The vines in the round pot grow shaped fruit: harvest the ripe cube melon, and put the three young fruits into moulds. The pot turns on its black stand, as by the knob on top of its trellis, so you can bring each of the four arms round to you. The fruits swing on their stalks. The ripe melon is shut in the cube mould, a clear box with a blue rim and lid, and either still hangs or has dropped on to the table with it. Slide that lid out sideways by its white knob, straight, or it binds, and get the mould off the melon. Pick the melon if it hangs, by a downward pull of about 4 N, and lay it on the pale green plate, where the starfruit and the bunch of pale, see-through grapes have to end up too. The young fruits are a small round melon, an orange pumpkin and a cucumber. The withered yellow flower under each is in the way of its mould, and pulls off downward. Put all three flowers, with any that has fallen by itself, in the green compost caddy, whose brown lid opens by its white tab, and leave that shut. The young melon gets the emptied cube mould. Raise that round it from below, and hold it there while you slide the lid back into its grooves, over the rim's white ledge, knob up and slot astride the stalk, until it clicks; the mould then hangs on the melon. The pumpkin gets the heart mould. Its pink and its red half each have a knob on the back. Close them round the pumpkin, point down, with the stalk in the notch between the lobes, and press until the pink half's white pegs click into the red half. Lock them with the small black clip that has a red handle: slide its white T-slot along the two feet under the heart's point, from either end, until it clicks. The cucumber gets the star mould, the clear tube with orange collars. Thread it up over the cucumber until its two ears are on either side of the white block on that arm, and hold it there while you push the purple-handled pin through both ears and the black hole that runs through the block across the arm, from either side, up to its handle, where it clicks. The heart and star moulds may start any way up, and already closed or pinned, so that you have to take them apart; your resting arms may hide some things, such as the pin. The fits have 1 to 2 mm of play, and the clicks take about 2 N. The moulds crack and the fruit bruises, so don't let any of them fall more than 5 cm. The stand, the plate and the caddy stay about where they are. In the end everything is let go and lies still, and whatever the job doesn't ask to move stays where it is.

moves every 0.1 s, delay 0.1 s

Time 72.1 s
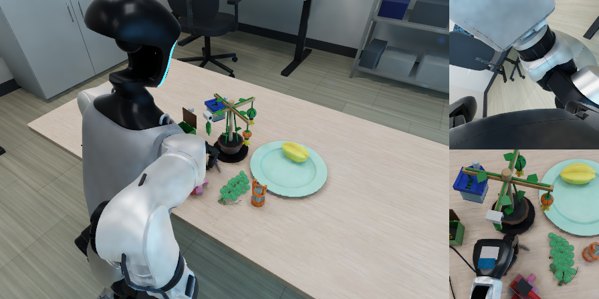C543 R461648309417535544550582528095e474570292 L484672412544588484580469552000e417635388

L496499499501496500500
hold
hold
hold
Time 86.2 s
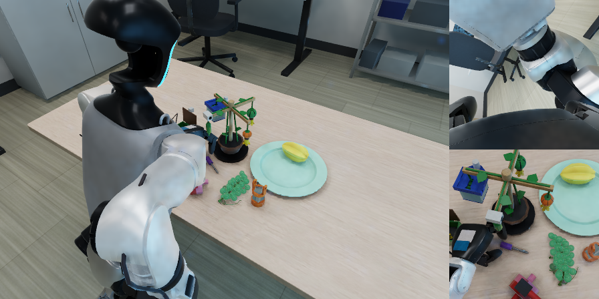C543 R461648309417535544550582528095e474570292 L482668422549580464583469546024e413631399

L505507495
L504506496
L503505497
L502504498
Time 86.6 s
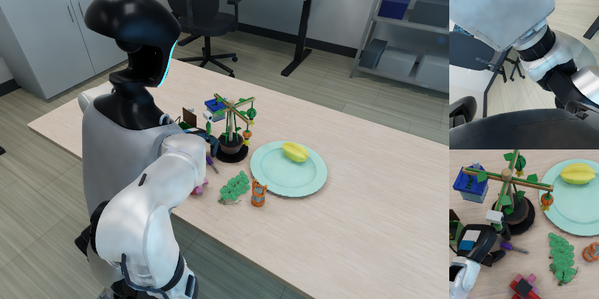C543 R461648309417535544550582528095e474570292 L484670421548579462584472546025e415632399

L502504499
L502504499
L502504499
L501504499
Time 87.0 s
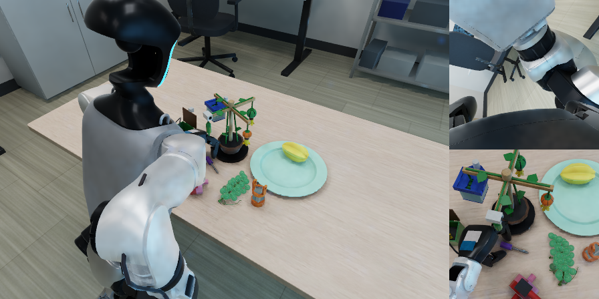C543 R461648309417535544550582528095e474570292 L484671421548579462584472547025e415632399

L501503499
L500500500
L500500500500500500500
L500499500
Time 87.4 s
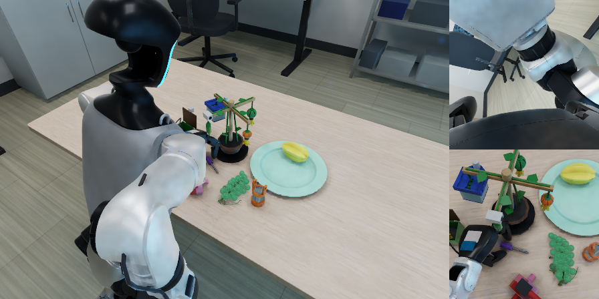C543 R461648309417535544550582528095e474570292 L484671421548579462584471546025e416632399

hold
L500500500500500500495
L500501499500500500495
L500501499500500500491
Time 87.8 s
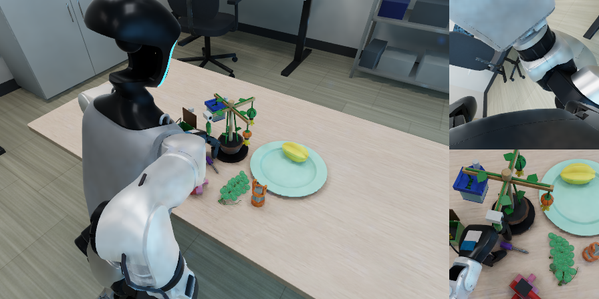C543 R461648309417535544550582528095e474570292 L484671421548579462584471546025e416632399

L500502499500500500492
L500502499500500500489
L500502498500500500492
L501501498500500500495
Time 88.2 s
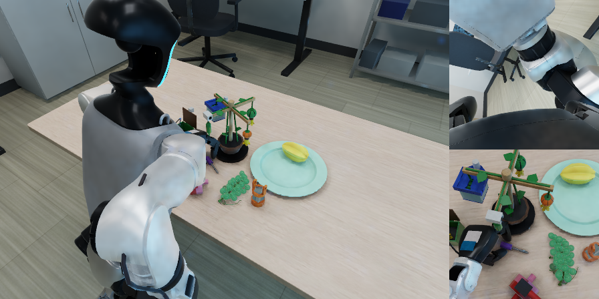C543 R461648309417535544550582528095e474570292 L484671421549579462584471547016e416632399

L501501498
L500501498
L500501498
hold
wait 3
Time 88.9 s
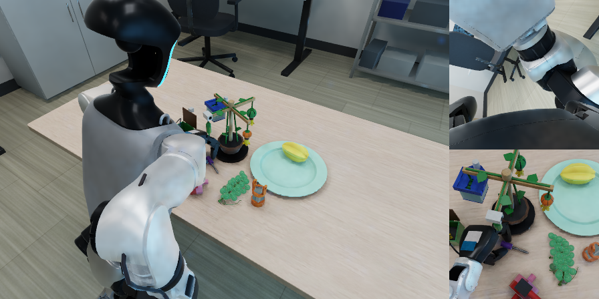C543 R461648309417535544550582528095e474570292 L484671421549579463583471547013e416632399

hold
L500501499500501500489
L500501500500501500489
L500500500500500500491
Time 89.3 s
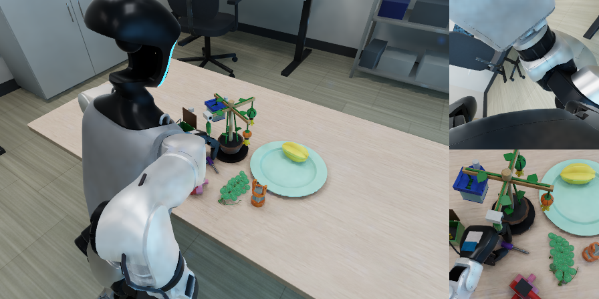C543 R461648309417535544550582528095e474570292 L484671420549579462584471546013e416632399

L499500501500500500491
L499500501500500500491
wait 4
R504505507504497500500 L495496503
R508510515507494499500 L491491505
R513515524511490497500 L486479508498498498491
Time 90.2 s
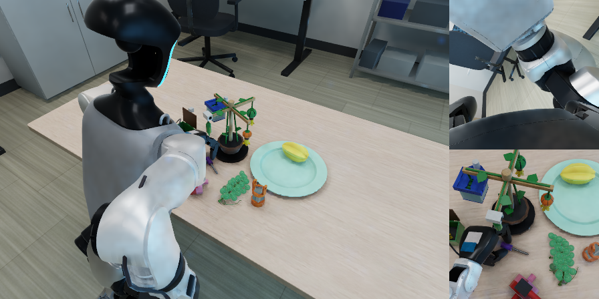C543 R462649310417535544550581531095e475572291 L483671420548579462584471546013e415632399

R514515529513488497500 L486468510497497495491
R510511522510491498500 L490472509497497494491
R510509522510491498500 L493468509496496490491
R513509525510489496500 L492464508495494487491
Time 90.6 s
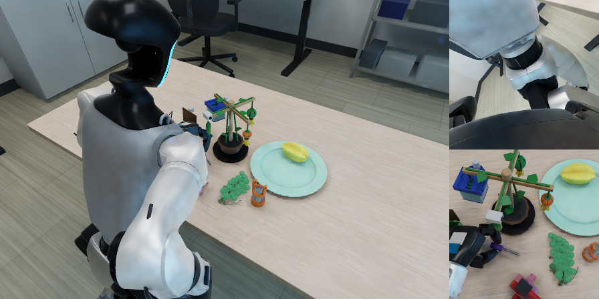C543 R467655319414532540549574547095e478580289 L478664423552576461582469549013e408629399

R512508524510490496500 L492467508496495489491
R511506522509490496500 L491465508497495488491
R511505522509490495500 L488463509498495487491
R512505522509489494500 L487464509498495487491
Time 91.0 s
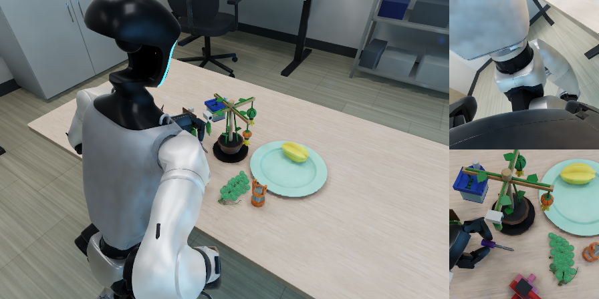C543 R471658327411532533546565560095e481587288 L474653424563567461574463555013e403626397

R511504521509489494500 L486461509501496488491
R511504521509489494500 L484460508502496488491
R510503520509489493500 L484462506503497489491
R510503520509489493500 L484461504505497490491
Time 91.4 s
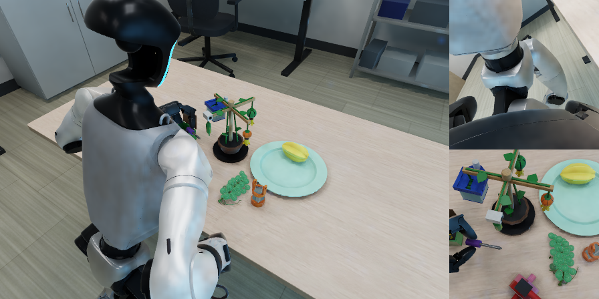C543 R475660334410536526543555572095e484594289 L469642426573558463566454559013e397622394

R510502521509488492500 L481460503506498491491
R510502520509489492500 L482462502506498492491
R510502520509488491500 L490474502505499494491
R512502524511486489500 L496486502503500497491
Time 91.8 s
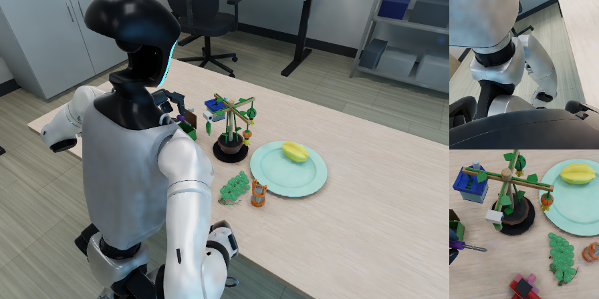C543 R479661340411541519538544581095e488600290 L463631426579553468560446558013e392618390

R513501526512484488500 L499495502
R513500526512484487500 L499497502
R512500525512484487500 L499498501
R511499525512484486500 L499498501
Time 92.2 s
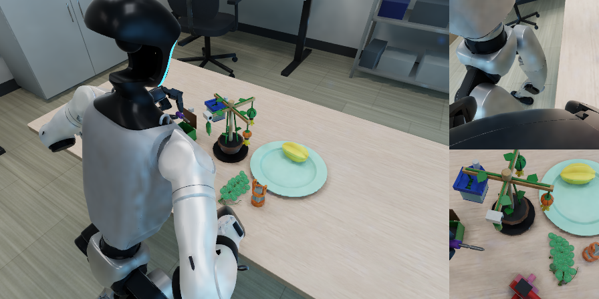C543 R483662349415551510528529592095e492606293 L462629427579552468560444557012e392617390

R511499524511484486500 L499498501
R511498524511484486500 L498499502
R511498524511484486500 L498499502
R510497524511483485500 L498499502
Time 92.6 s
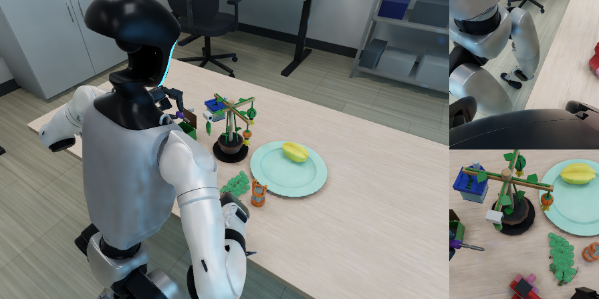C543 R487662357422563503515513598095e496611296 L463629426579552468560444557012e392617390

R510496523511483485500 L498500502
R510496523510483484500 L498500502
R510496522510484484500 L498500502
R510496522510484484500 L498500502
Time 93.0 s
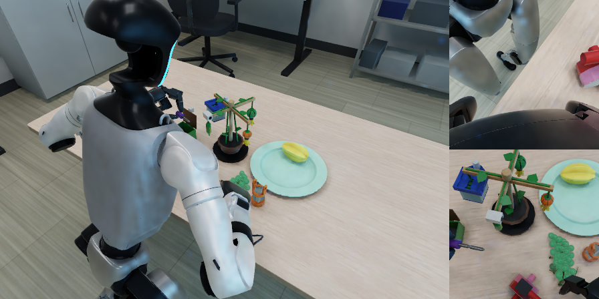C543 R489662364433574497497501600095e501615301 L463629426579552468560443557012e392617390

R509495522510484485500 L499500502
R510494522510484484500 L499500501
R510494522509484483500
R510494521509484483500
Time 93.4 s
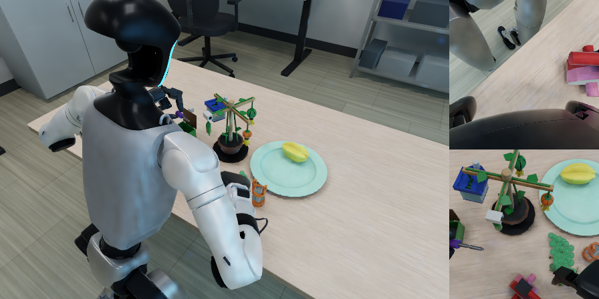C543 R492662370447585494479494598095e505617306 L462628427579552468560443557012e392617390

R511494521508484483500
R511494521508484483500
R512493522508485482500
R512493522508485482500
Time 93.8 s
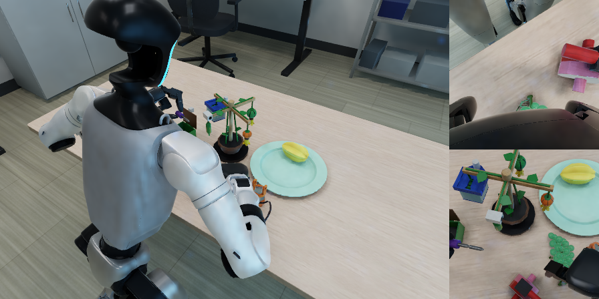C543 R495661377465593493460492591095e509619311 L462629427579552469560444557012e392617390

R512492521507486483500
R512492518506488485500
R510492516505490487500
R508492512504494491500
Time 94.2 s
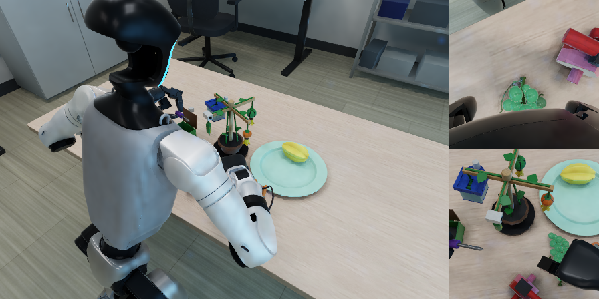C543 R498661382483598494445495584095e512620316 L462629427579552469559444557012e392617390

R507492511504495492500
R508491512505496492500
R509490514505495491500
R509490514505494491500
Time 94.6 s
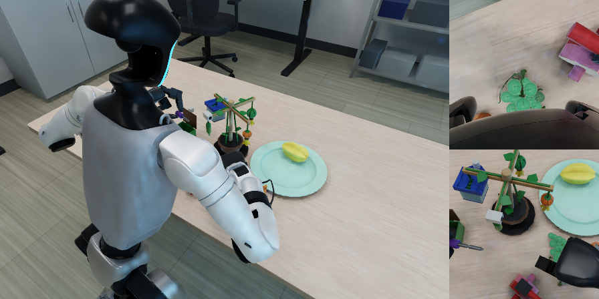C543 R499661383491599494440499580095e513620318 L462629427579552469559444557012e392617390

R509490514505494491500
R507491511505496493500
R506492509504498496500
R504491508504499498500
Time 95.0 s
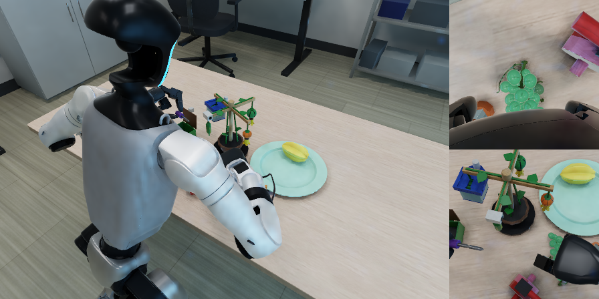C543 R500660385498600495435502576095e515620320 L462629427579552469559444557012e392617390

R504491509504499498500
R504490509504499498500
R504491509504499498500
R504491508504499498500
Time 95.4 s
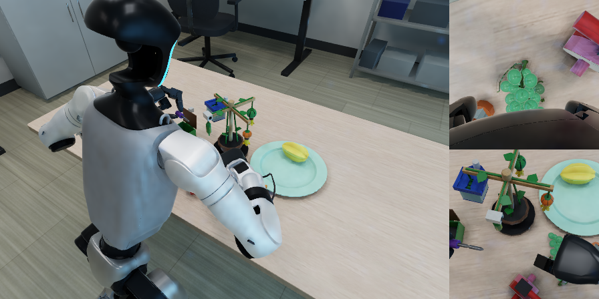C543 R500661385498600495435503576095e515620320 L462629427579552469559444557012e392617390

R505491508504500497500
R504490509505500498500
R504490509505500498500
R504490508504499498500
R504490508504499498500
R504490508504499498500
R504491509505500498500
R505491509505500498500
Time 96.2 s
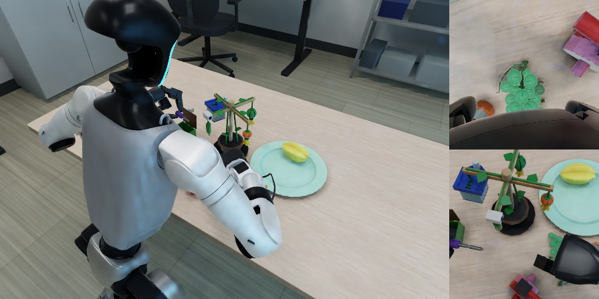C543 R500661385498600495435503576095e515620320 L462629427579552469559444557012e392617390

R504492507504500498500
R503492506503500498500
R503493506503500498500
R504493506503500498500
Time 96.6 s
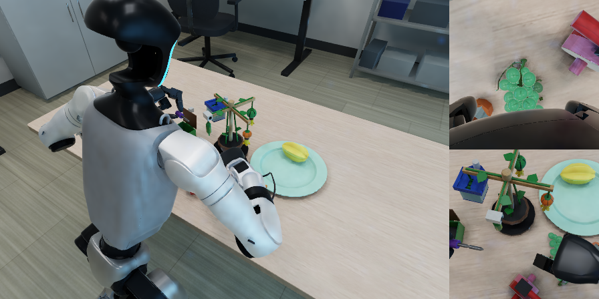C543 R500660385498600496435502576095e515620320 L462629427579552469559444557012e392617390

R504493506503500499500
R504493506503500499500
R504493506503500499500
R504494506503500498500
R504494506503500498500
R504494506503500498500
R504494506503500499500
R504494506503500499500
R503495504
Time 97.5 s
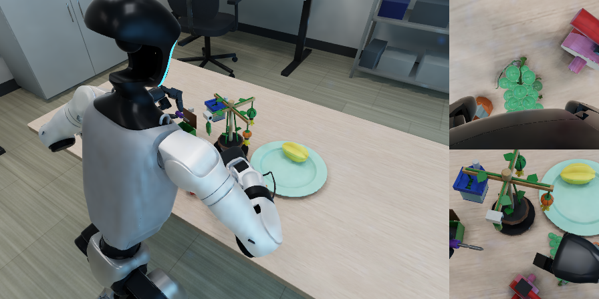C543 R501660386499600497434502575095e515620320 L462629427579552469559444557012e392617390

R503495503
R503495504
R502496503
R502496503
R502496503
R502496503
R502496503
R502496503
R502496503
R502496503
R502496503
R501497502
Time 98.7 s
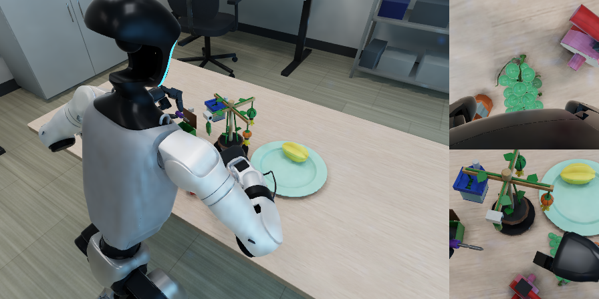C543 R501659387499600498435501576095e515620321 L462629427579552469559444557012e392617390

R501498501
hold
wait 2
R501507500
R500515501
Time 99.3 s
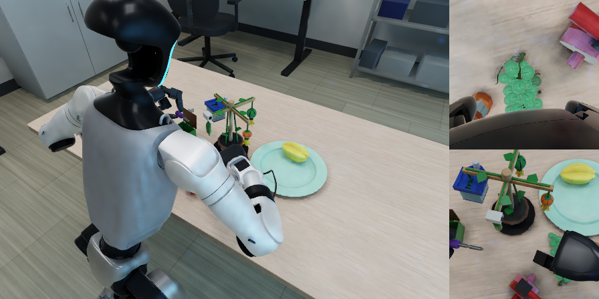C543 R501658387500600499434501576095e515620321 L462629427579552469559444557012e392617390

R500514500
R498515499
R499514498
R499516499
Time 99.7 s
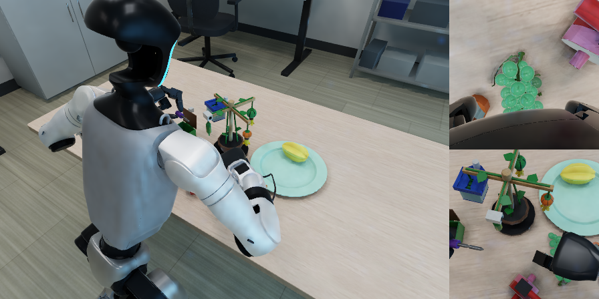C543 R502662387500600500435500576095e514621321 L462628427579552469559444557012e392617390

R498512498
R497510498
R498509499
R498511498
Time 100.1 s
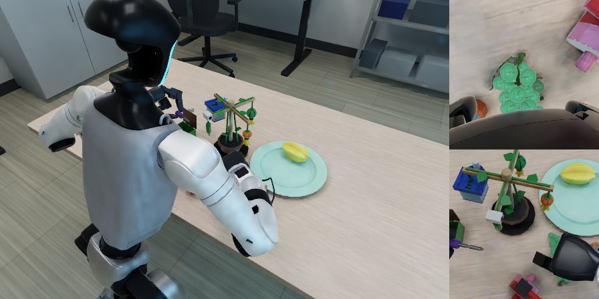C543 R502666387500600500435500576095e514622322 L462628427579552469559444557012e392617390

R498511498
R498511499
R497508499
R497505499
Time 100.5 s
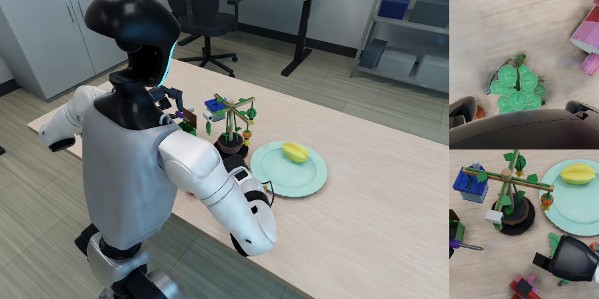C543 R502669387500600499435500576095e513623322 L462629427579552469559444557012e392617390

R498502499
R497502499
R498502499
R498502499
R498502499
R498502499
R498502499
R498502499
R498501500
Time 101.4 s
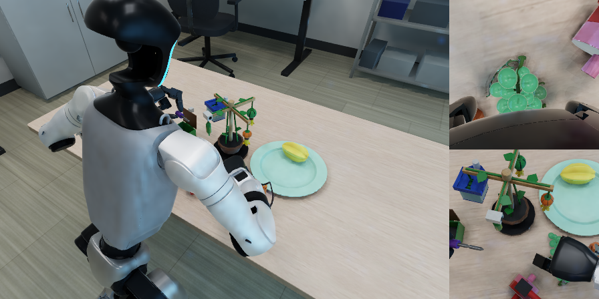C543 R502669387500600499434501576095e513623322 L462628427579552469559444557012e392617390

hold
R499501500500501500460
R500501499500501500460
R500501499500500500460
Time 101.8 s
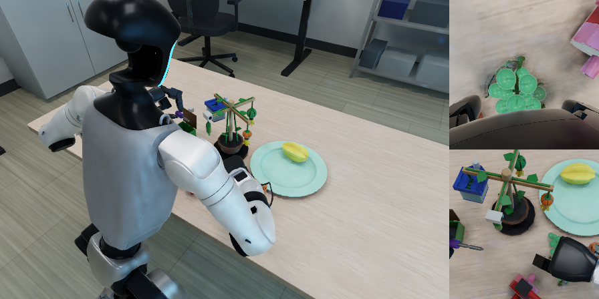C543 R501669387500600499435500576079e513623322 L462628427579552469559444557012e392617390

R500500499499500500460
R500500499499500500460
R500500499499500500460
R500500499500500499460
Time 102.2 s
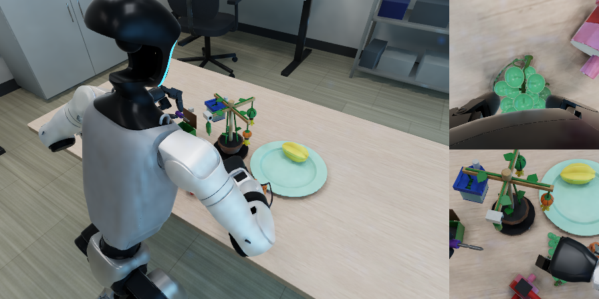C543 R501669387500600499435500576051e512623322 L462628427579552469559444557012e392617390

R500500499500500499460
hold
hold
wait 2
R500497500
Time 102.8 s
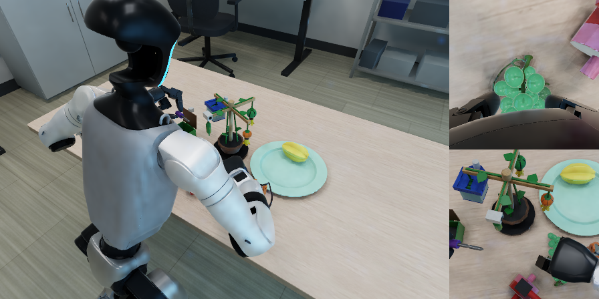C543 R501669387500600499435500576050e512623322 L462628427579552469559444557012e392617390

R501493500
R500484501499501501490
R499476502
R491466505499502506490
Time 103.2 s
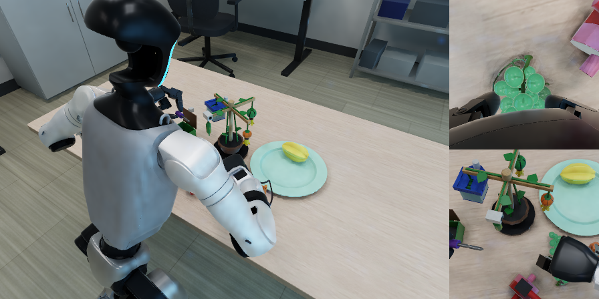C543 R501667387501600498435502576050e513623322 L462628427579552469559444557012e392617390

R486460508499503509490
R484456506499503511490
R485455503499503511490
R489457495500502509490
